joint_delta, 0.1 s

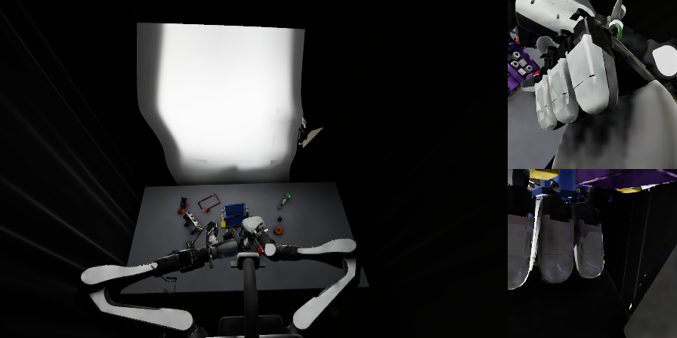R joints -36 -70 44 -111 -46 72, 386 4 107, -7 67 -74, -99 -12 -1, 56, tips 29 116 76, 32 35 83, 25 75 10, 40 75 -2, 55 74 -17. L joints 38 -42 30 40 -28 121, 373 66 221, 61 -8 -79, -11 -99 2, 90, tips 27 -133 72, 31 -16 78, 16 -73 11, 30 -72 -4, 44 -72 -18. Camera -43 -9 1192, 62 -3 -79, -2 -100 3

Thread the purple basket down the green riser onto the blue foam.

R493500496504494496456t500500500i500500500 L500500500500500500505t500501500i500499500
